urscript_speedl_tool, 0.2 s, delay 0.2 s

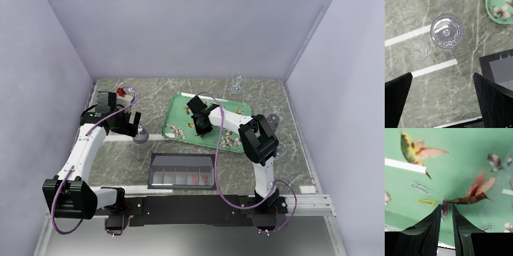R 55 924 530, -9 93 37, 96 -1 27, 15. L -274 780 466, 15 83 54, 96 1 -29, 86. Camera 948, 1 86 52, 100 -1 0

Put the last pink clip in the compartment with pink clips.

speedl(in_tool([0.000, -0.002, 0.000, 0.00, 0.00, 0.00]), a=5) # right
rq_move(216) # right
speedl(in_tool([0.000, 0.000, 0.000, 0.00, 0.00, 0.00]), a=5) # left
rq_move(0) # left
